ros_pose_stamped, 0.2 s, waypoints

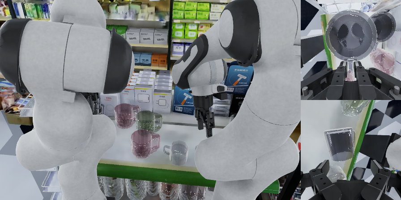R 306 -169 151, -33 -15 -93, -89 -29 36, 80. L 339 271 264, 0 -3 -100, 100 -5 0, 13. Camera -472 -45 838, 81 10 -58, 12 -99 0
right_pose: {position: {x: 0.3056, y: -0.1693, z: 0.1511}, orientation: {x: 0.797, y: -0.574, z: -0.094, w: 0.160}}
right_gripper: {position: 0.0805}
left_pose: {position: {x: 0.3391, y: 0.2712, z: 0.2643}, orientation: {x: 0.724, y: 0.690, z: -0.012, w: 0.010}}
left_gripper: {position: 0.0128}

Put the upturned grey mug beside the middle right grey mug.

right_pose: {position: {x: 0.3103, y: -0.1707, z: 0.1222}, orientation: {x: 0.829, y: -0.530, z: -0.077, w: 0.159}}
left_pose: {position: {x: 0.3327, y: 0.2827, z: 0.2383}, orientation: {x: 0.720, y: 0.694, z: -0.002, w: -0.001}}
left_gripper: {position: 0.0000}
